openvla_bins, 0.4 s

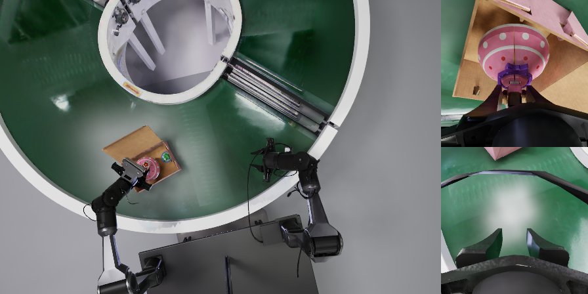R 131 48 1063, -67 -2 74, 9 -100 5, 37. L -302 92 1054, 28 -47 84, -84 -54 -2, 28. Camera 1189, 1 -4 -100

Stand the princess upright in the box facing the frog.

128 128 128 128 128 128 115 128 129 147 128 128 128 65
